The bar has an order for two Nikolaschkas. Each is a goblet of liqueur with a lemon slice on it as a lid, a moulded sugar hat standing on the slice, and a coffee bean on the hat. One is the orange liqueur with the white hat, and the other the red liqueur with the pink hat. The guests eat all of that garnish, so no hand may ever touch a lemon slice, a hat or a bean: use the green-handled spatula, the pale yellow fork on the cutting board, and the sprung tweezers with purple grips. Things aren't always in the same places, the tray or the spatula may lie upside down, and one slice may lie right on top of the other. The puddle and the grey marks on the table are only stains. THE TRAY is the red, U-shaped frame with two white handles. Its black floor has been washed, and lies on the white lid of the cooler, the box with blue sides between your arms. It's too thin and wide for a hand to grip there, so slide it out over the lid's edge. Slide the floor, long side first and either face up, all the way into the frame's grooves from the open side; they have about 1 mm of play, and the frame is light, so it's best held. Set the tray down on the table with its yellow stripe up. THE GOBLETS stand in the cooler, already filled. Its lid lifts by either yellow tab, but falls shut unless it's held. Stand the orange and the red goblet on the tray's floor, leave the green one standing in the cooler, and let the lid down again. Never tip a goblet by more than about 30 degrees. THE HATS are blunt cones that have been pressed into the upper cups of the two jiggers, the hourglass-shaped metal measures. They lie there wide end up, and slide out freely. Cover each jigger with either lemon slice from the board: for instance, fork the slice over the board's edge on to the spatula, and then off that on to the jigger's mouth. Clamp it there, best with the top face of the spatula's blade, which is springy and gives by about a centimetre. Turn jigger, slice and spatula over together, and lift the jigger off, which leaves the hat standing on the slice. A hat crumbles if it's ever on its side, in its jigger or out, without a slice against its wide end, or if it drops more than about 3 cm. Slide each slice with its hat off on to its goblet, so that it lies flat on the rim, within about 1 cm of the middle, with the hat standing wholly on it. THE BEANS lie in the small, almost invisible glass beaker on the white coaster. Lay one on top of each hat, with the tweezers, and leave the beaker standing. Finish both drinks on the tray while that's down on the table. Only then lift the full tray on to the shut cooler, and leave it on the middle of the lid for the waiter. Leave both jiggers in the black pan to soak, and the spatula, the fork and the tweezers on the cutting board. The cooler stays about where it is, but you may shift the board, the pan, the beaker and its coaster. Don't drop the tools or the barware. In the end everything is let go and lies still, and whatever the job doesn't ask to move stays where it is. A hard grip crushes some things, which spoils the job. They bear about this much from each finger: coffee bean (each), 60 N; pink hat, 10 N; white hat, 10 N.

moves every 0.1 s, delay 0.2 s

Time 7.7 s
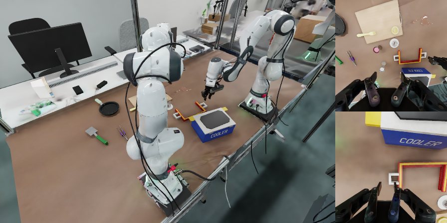C544 R583720515500600500411500454040e667572522 L501659489508598481593500537075e486574386

R499501498
R499500498
R499500498
hold
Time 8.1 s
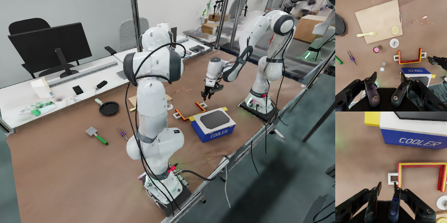C544 R583720514500600499411500454040e666572522 L501659489508598480593500537075e486574386

hold
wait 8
R500513501501500500492
R500524501501500500492
R499525500500501500492
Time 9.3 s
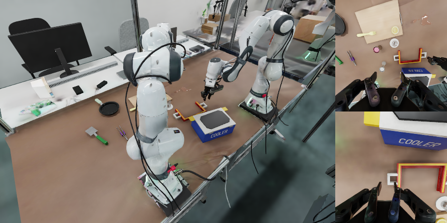C544 R583721514500600500412500453040e665572522 L501659489508598480593500537075e486574386

R498529500
R497527502500503501500
R496524503500503501500
R496521504500504501500
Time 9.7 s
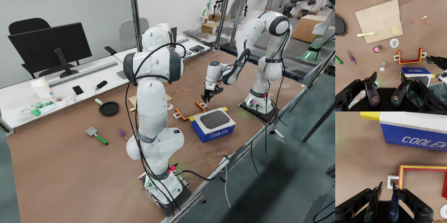C544 R583728513501600500413501450032e659574523 L501659489508598480593500537075e486574386

R496515503500504501500
R496511503500504502500
R497509503500504502500
R498508503500503502500
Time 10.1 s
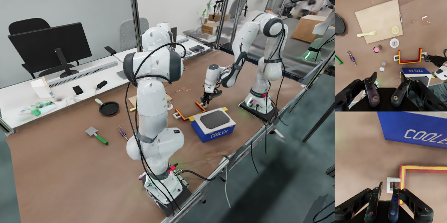C544 R583734514502600500413502450032e653577524 L501659489508598480593500537075e486574386

R498509502500503501500
R498510502500504501500
R498509502500504502500
R498507502500504502500
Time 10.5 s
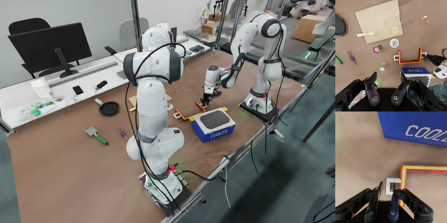C544 R583736514502600500413501450032e651578525 L501659489508598480593500537075e486574386

R498504502500503502500
R498501502501503502500
R498500502501503502500
R498499501501504502500
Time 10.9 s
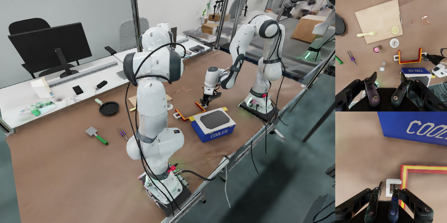C544 R583738514502600500413501450032e649579525 L501659489508598480593500537075e486574386

R498500501500504501500
R498500501500504501500
R499500501500504501500
R499500501500504501500
